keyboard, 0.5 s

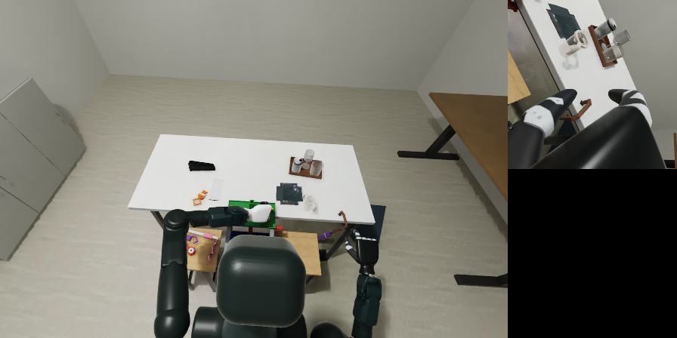R 430 931 396, -24 39 89, 45 -77 46, 33, tips 8 70 188, 24 123 187, 7 87 132, -14 98 127, -34 112 121. L 59 1043 549, 7 86 51, 100 -4 -6, 61, tips 8 88 190, -2 149 195, 15 94 146, 37 102 140, 57 114 132. Camera 1134, 2 78 62, 100 -2 0

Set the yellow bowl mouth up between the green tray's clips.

R> z5 L> d8 f6 w11 k1 j1 x16
